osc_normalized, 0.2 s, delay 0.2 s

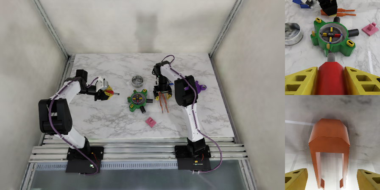R 346 -156 19, -36 -6 -93, 15 -99 0, 60. L 312 168 149, 12 -87 -48, -99 -14 1, 30. Camera -171 -4 943, 51 -2 -86, -1 -100 1

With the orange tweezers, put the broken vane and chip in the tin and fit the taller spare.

[0.003, 0.007, 0.002, 0.008, -0.006, -0.002, -0.23, 0.000, 0.000, 0.000, 0.000, 0.000, 0.000, 1.00]
